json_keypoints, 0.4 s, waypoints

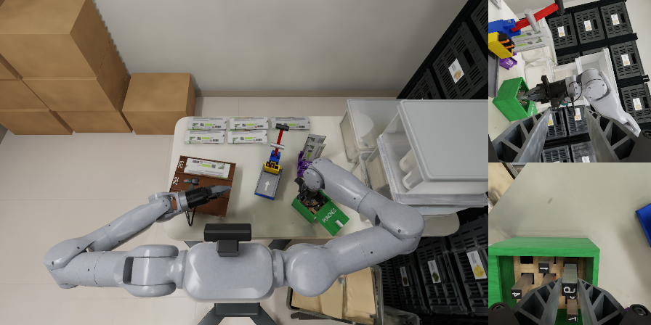R 332 -306 107, 1 2 -100, 74 67 2, 14. L 299 19 279, 28 -96 -2, -18 -7 98, 33. Camera -91 -32 1212, 48 -1 -88, -1 -100 1
{"right": {"points": [331.2, -309.2, 227.0, 319.3, -317.8, 106.7, 344.4, -295.1, 107.3]}, "left": {"points": [265.2, 133.9, 280.8, 294.6, 17.0, 304.9, 304.0, 20.8, 252.6]}}

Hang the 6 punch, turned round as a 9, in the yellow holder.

{"right": {"points": [329.4, -304.9, 291.9, 324.5, -308.2, 171.6, 339.3, -294.7, 172.3]}, "left": {"points": [265.4, 134.0, 281.3, 294.7, 17.1, 305.5, 304.2, 20.8, 252.7]}}
